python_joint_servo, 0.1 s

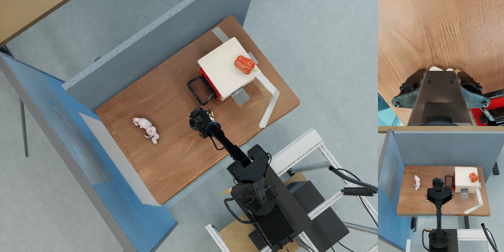R joints 6 18 24 2 45 -69, 310 26 20, 2 1 -100, 96 -28 2, 55. Camera 141 162 1416, 13 -7 -99, -53 -85 -1
arm.servo_j([0.104, 0.313, 0.423, 0.028, 0.789, -1.212])
arm.gripper.move(0.055)

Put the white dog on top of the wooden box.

arm.servo_j([0.103, 0.330, 0.419, 0.031, 0.791, -1.220])
arm.gripper.move(0.013)
